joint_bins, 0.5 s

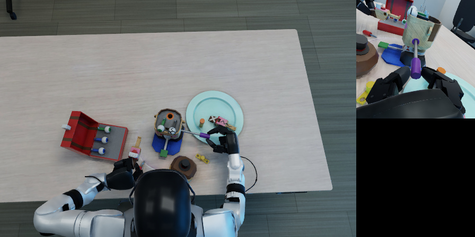R joints -14 -24 -8 31 1 -22 6, 309 -159 80, 31 92 -26, 93 -23 29, 16, tips -8 71 128, -9 94 128, -47 40 57. L joints -22 73 -66 -12 103 26 53, 206 129 91, 78 -19 -60, -25 -97 -2, 23, tips 3 69 122, 2 99 128, 45 46 56. Camera 28 -32 1064, 34 -1 -94, -1 -100 1

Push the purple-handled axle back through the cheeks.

133 125 129 109 125 144 126 0 128 128 128 128 128 128 128 128 128 103 95 91 111 155 126 66 0 128 128 128 128 128 128 128 128 128
